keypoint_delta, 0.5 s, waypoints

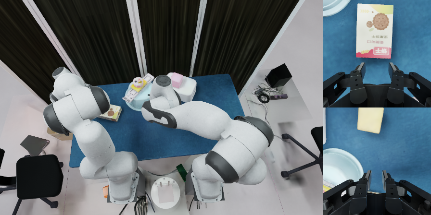R -70 1002 520, -19 98 8, -13 5 -99, 22. L -490 1094 614, 20 98 -5, -21 -1 -98, 45. Camera 1219, -2 88 47, 100 2 0

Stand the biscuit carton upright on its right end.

R336590516477495502466491495 L485552515505498497510498496
